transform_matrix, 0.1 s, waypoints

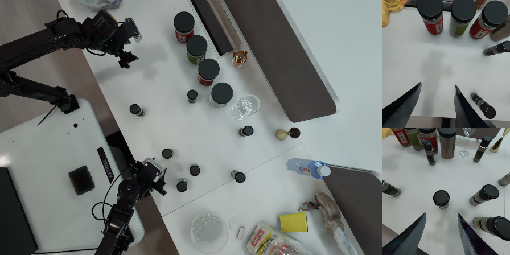R 273 -96 135, 67 34 -66, 45 -89 0, 48. L 365 325 195, 49 1 -87, 3 -100 0, 60. Camera 417 -87 948, 4 8 -100, 91 -42 0
right matrix: 0.583 0.453 0.674 0.273 0.300 -0.892 0.339 -0.096 0.755 0.005 -0.656 0.135; gripper: 0.048
left matrix: 0.873 0.031 0.487 0.365 0.028 -1.000 0.012 0.325 0.488 0.003 -0.873 0.195; gripper: 0.060

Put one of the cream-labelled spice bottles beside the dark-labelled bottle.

right matrix: 0.584 0.453 0.673 0.291 0.299 -0.892 0.340 -0.082 0.754 0.003 -0.656 0.115; gripper: 0.066
left matrix: 0.874 0.036 0.485 0.365 0.029 -0.999 0.021 0.325 0.486 -0.004 -0.874 0.194
